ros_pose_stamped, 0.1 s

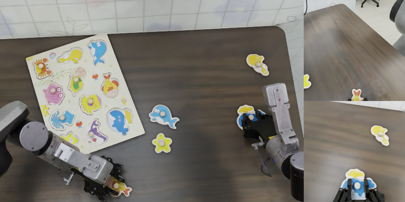R 426 -246 22, 70 12 -71, 16 -99 0, 25. L 292 97 23, -36 -61 -71, -86 51 -1, 25. Camera 163 23 978, 32 -3 -95, -8 -100 0
right_pose: {position: {x: 0.4262, y: -0.2457, z: 0.0224}, orientation: {x: -0.921, y: -0.076, z: -0.381, w: 0.032}}
right_gripper: {position: 0.0247}
left_pose: {position: {x: 0.2919, y: 0.0974, z: 0.0226}, orientation: {x: 0.455, y: -0.804, z: 0.192, w: 0.331}}
left_gripper: {position: 0.0247}

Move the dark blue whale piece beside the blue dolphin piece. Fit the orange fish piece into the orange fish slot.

right_pose: {position: {x: 0.4272, y: -0.2453, z: 0.0206}, orientation: {x: -0.921, y: -0.076, z: -0.381, w: 0.031}}
right_gripper: {position: 0.0227}
left_pose: {position: {x: 0.2907, y: 0.0963, z: 0.0196}, orientation: {x: 0.456, y: -0.803, z: 0.191, w: 0.332}}
left_gripper: {position: 0.0226}
